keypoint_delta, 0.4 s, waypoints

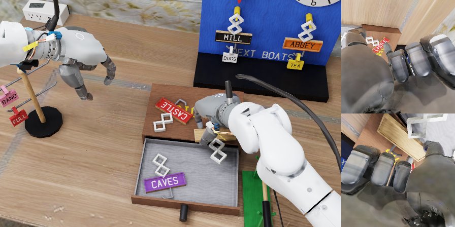R 79 800 540, 0 100 -1, 6 -1 -100, 31, tips -44 -140 234, -42 -182 235, -15 -140 134, 6 -140 130, 26 -146 123. L -166 672 577, 0 100 2, 59 -1 80, 43, tips -45 145 226, -44 198 227, -16 156 126, 5 157 121, 24 162 112. Camera 883, 0 80 60, 100 0 0

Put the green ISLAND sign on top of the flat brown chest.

R510486556501500493502502518t500500500i500500500r500500500 L500500500503501503497501496t500500500i500500500
